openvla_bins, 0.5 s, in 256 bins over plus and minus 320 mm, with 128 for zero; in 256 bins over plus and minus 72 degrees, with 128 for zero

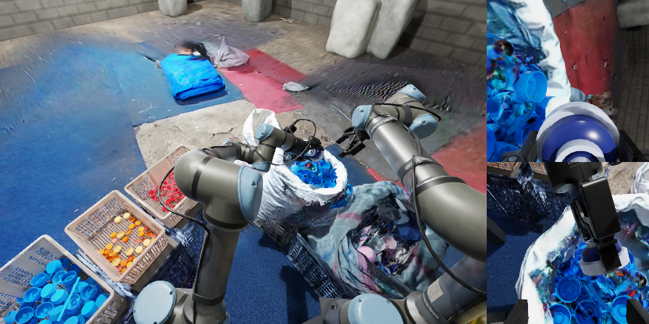R 402 -53 900, -53 54 65, 20 -66 72, 88. L 343 -37 993, 86 26 43, 49 -62 -61, 72. Camera 1606, 1 -67 -74

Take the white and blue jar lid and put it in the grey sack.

125 123 145 136 103 118 255 130 129 126 129 135 121 93
